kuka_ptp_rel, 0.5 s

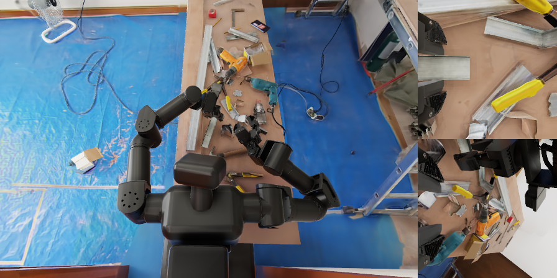R joints -12 -54 9 -154 -64 67 -43, 463 -184 174, 93 16 -33, 31 -82 48, 46. L joints -89 7 -85 -56 141 54 64, 558 -38 56, 28 -9 -96, -28 -96 0, 36. Camera -161 -41 1182, 46 2 -89, 1 -100 -2

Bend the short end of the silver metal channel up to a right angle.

R: PTP_REL {A1 1.50, A2 -12.31, A3 14.60, A4 -2.84, A5 22.60, A6 -12.14, A7 6.04}
R: GRIP(46.3)
L: PTP_REL {A1 -0.71, A2 2.38, A3 1.47, A4 -4.25, A5 1.81, A6 -1.37, A7 2.39}
L: GRIP(0.0)
